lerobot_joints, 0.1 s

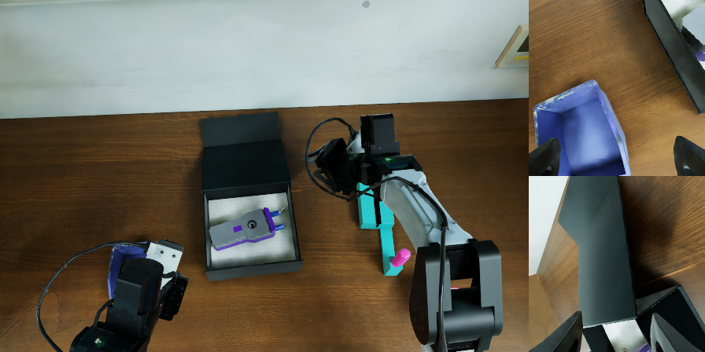R joints 4 121 91 -24 -35 56, 516 -116 130, 44 61 -66, -45 -49 -75, 42. L joints -18 60 34 -23 -14 8, 293 195 143, 68 2 -73, -26 -93 -26, 67. Camera 60 -7 941, 47 0 -88, -3 -100 -1
{"right_j1.pos": 4.3, "right_j2.pos": 120.6, "right_j3.pos": 90.6, "right_j4.pos": -24.4, "right_j5.pos": -34.7, "right_j6.pos": 55.8, "right_grip.pos": 41, "left_j1.pos": -18.3, "left_j2.pos": 59.9, "left_j3.pos": 34.4, "left_j4.pos": -22.6, "left_j5.pos": -13.7, "left_j6.pos": 8.2, "left_grip.pos": 65}

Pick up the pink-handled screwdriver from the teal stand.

{"right_j1.pos": 1.4, "right_j2.pos": 111.4, "right_j3.pos": 86.4, "right_j4.pos": -37.2, "right_j5.pos": -23.1, "right_j6.pos": 37.8, "right_grip.pos": 41, "left_j1.pos": -21.9, "left_j2.pos": 75.0, "left_j3.pos": 51.6, "left_j4.pos": -33.7, "left_j5.pos": -12.7, "left_j6.pos": 16.3, "left_grip.pos": 64}
